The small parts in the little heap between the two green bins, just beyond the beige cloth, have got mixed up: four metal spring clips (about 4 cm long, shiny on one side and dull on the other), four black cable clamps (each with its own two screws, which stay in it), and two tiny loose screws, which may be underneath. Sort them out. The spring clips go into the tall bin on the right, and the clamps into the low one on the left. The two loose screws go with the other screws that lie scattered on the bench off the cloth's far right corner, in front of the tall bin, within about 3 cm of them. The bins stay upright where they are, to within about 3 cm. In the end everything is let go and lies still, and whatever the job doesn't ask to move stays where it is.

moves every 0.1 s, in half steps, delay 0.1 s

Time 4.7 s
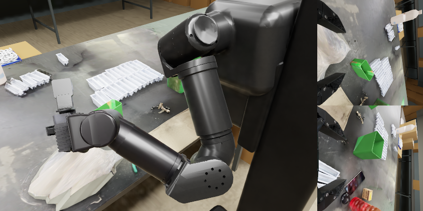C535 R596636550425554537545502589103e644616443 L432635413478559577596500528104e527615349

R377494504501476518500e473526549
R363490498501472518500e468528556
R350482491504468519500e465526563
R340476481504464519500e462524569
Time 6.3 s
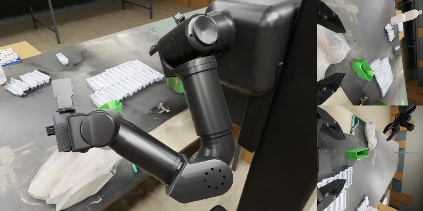C535 R491627507425544450440489579103e612620498 L432635413478559577596500528104e527615349

R481558437525464480500e468460563
R495568452524468478500e470456560
R508574470526472477500e474456555
R521576488525476476500e479456550
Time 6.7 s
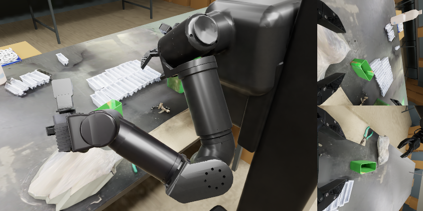C535 R488639494446562443421487560103e605612510 L432635413478559577596500528104e527615349

R529574501525480476500e483456545
R535574516525482476500e485456541
R539568526524484478500e489458537
R542562535523488479500e493460532
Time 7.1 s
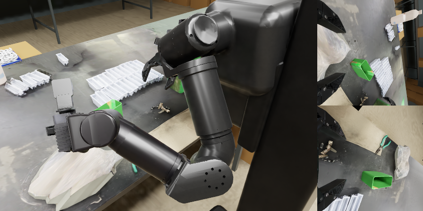C535 R494654495465579449412491547103e602603519 L432635413478559577596500528104e527615349

R542554540519490482500e495464526
R541546541518492483500e495468524
R537538539515494486500e497474518
R528530532512496488500e499478514
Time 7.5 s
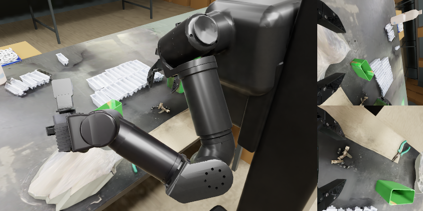C535 R502665502479588458408497540103e601597524 L432635413478559577596500528104e527615349

R523522526508498490500e499484510
R513512518504498495500e499490505
R508504509e501496502
R504502502
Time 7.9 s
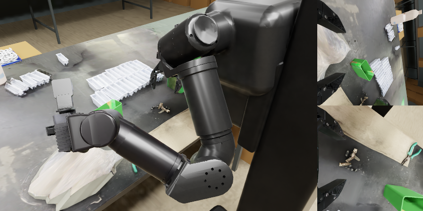C535 R506669506484591462407500538103e601594526 L432635413478559577596500528104e527615349

hold
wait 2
R501508502507498496500e491498501
R499526510522496487500e468492501
R494534517538492482500e440486501
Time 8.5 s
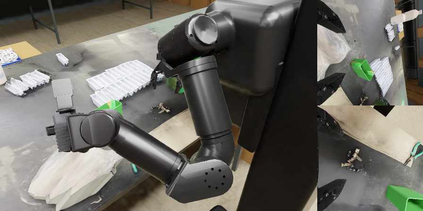C535 R507671508487593467407501538103e599594526 L432635413478559577596500528104e527615349

R489528528547490481500e430478500
R487514536547492486500e433476498
R486502527533494492500e452480498
R493500509512498497500e478490499
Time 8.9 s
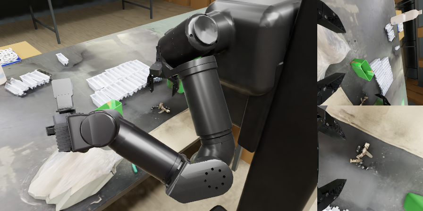C535 R505675514499600496406500534103e588590525 L432635413478559577596500528104e527615349

hold
hold
hold
hold
R500502500502500499460
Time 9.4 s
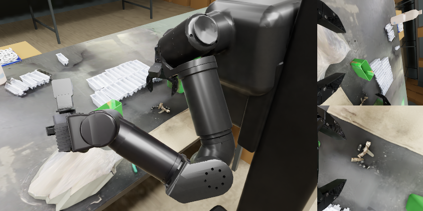C535 R504675515500600500406500533103e585589525 L432635413478559577596500528104e527615349

R499506498500500500460
R498508497500500500460
R501506497500500500460
R500506496500498500460
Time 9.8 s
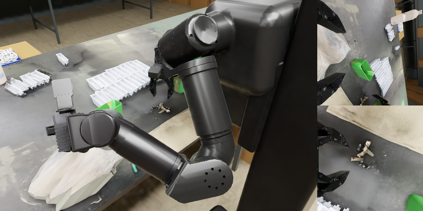C535 R504676515500600500406500533061e585590525 L432635413478559577596500528104e527615349

R500510496500500500466
R501510495500500500479
R501508495499500498491
R500508496
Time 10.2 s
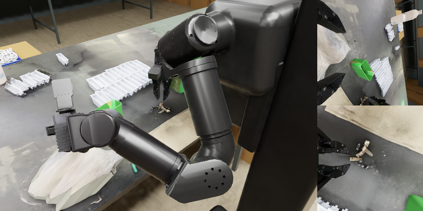C535 R504677514499600500406499533023e585590525 L432635413478559577596500528104e527615349

R500510496
R501510495
R501508495
R501508495
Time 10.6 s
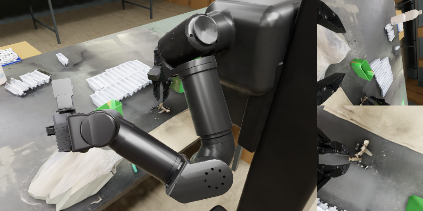C535 R503678514500600500406500533022e584591524 L432635413478559577596500528104e527615349

R501510495
R501510495
R500508496
R501508497
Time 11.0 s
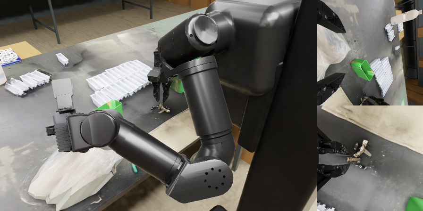C535 R503680513500600500406500533022e584591524 L432635413478559577596500528104e527615349

R502510499
R502512499
R501512497
R501510497
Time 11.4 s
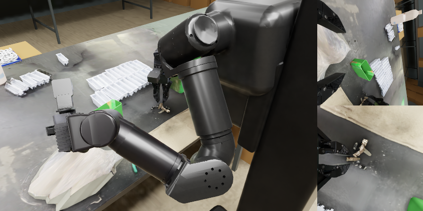C535 R503681513500600500406500533022e584592523 L432635413478559577596500528104e527615349

R501510497
R502510499
R502508496
R501510497
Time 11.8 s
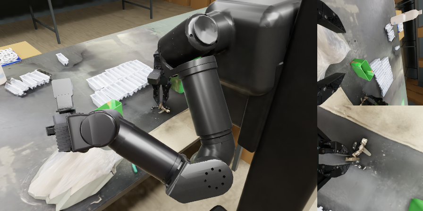C535 R503683513500600500406500533022e583592523 L432635413478559577596500528104e527615349

R501510497
R502510499
R502510499
R502510499
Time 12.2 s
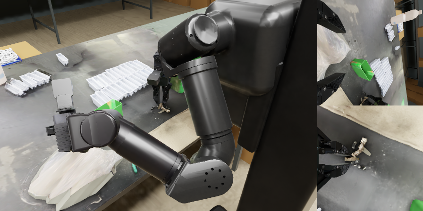C535 R503684513500600500406500533022e583593523 L432635413478559577596500528104e527615349

R502508496
R500500500
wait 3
R502498499
R504496495
R502496496500500500488
R503498501501500502488
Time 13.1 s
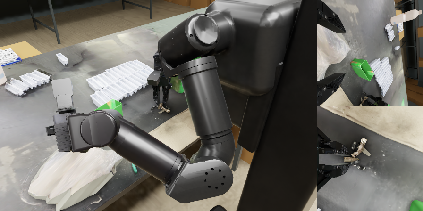C535 R503684512500600499406500533020e583593523 L432635413478559577596500528104e527615349

R502500503503500501491
hold
hold
hold
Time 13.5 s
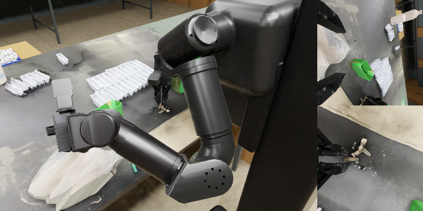C535 R503684513500600500406500533012e583593523 L432635413478559577596500528104e527615349

hold
R502500499500500500488
R502500499499500498488
R505476509499496498489
R509452518500490500489
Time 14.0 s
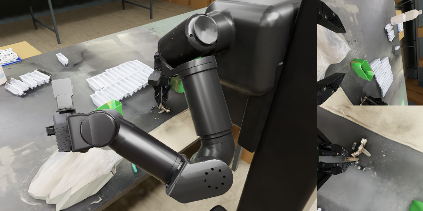C535 R504683513501600500405500533012e584592523 L432635413478559577596500528104e527615349

R516440546501478502489
R525442565499468503490
R516462554501482502490
R502482522
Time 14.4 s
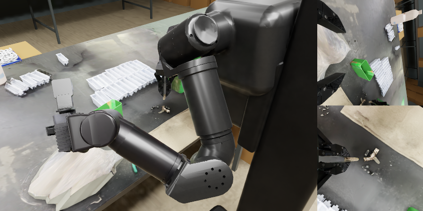C535 R508674520501600500401501517012e590586529 L432635413478559577596500528104e527615349

R496494500
R496496500
R496496500
R497496499
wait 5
R507464512502488499490
R513430525503478498490
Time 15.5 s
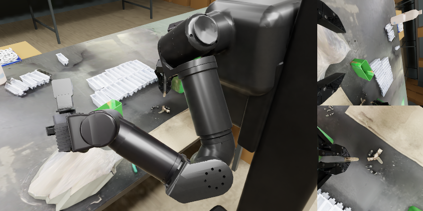C535 R509671522501600500401501514012e591583530 L432635413478559577596500528104e527615349

R512406539507474500490
R515402540509472499490
R515400540508472498490
R515400540508472498490
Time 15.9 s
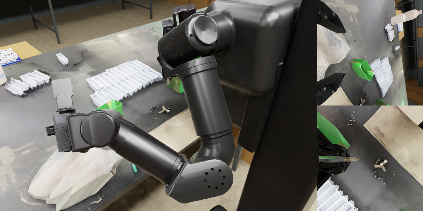C535 R513654528503600504400503494012e595573534 L432635413478559577596500528104e527615349

R518404545507472500490
R521408550506472499490
R531424568508474498490e524436509
R535436579509474499490e526438508
